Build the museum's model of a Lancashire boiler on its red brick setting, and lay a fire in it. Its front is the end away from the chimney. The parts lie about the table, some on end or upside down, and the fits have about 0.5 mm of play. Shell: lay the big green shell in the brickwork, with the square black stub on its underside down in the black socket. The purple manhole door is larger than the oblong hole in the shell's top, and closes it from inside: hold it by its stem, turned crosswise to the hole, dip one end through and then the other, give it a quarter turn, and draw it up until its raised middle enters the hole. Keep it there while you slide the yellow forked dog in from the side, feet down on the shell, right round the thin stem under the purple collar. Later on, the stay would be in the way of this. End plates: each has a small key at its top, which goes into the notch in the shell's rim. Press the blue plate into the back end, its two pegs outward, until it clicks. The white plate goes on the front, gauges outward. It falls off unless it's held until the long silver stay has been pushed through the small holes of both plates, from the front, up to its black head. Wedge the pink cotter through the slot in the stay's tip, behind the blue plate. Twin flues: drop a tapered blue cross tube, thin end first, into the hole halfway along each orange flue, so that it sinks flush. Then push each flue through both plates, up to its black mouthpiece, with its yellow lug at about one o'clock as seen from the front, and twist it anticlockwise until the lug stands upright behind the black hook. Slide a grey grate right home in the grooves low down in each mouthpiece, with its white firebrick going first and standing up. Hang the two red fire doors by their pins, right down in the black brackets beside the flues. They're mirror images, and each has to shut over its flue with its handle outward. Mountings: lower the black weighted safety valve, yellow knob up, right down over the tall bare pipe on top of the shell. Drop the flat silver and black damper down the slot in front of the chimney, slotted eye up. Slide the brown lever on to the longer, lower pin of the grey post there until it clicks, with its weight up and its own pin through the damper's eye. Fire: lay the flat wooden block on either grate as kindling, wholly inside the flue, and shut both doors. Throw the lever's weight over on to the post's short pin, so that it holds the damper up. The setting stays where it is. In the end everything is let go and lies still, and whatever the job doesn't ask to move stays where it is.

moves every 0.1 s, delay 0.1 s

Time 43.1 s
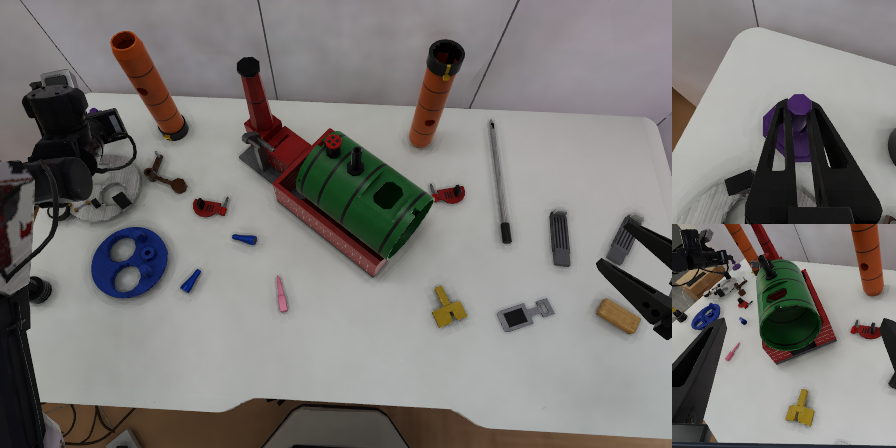C567 R580611294434510574570542558097 L395660377471551581595504531012

L524489491500502501490
L527489488500501502490
L535486485499503503490
L529487491500503502490
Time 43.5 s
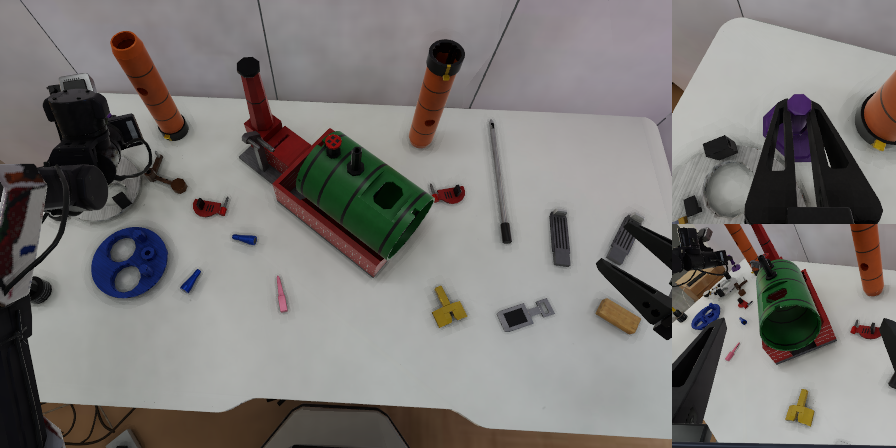C567 R580611294434510574570542558097 L405657372471551581595507530013

L526488490500503502490
L528489486500502502490
L535487484500503502490
L528488490500503502490
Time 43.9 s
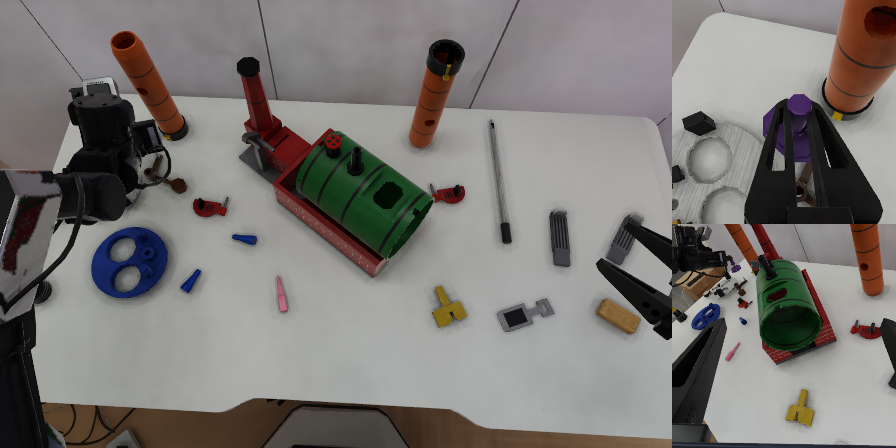C567 R580611294434510574570542558097 L415654367471551581596510527013

L526489490500503502490
L528490487500503503490
L535488484500504503490
L528490489500504502490
